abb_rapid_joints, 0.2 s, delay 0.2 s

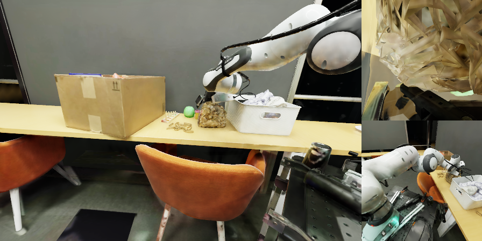R joints -13 79 -20 -43 29 156 -15, 852 -359 92, 54 -23 -81, 34 94 -4, 89. Camera 348 417 292, 63 -71 -31, -74 -68 5
MoveAbsJ [-13.3,78.8,-19.9,-43.5,29.3,155.5,-15.1], vmax, fine, tool0;
g_MoveTo 88.7;

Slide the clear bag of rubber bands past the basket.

MoveAbsJ [-14.0,79.9,-20.0,-41.5,29.3,154.4,-14.1], vmax, fine, tool0;
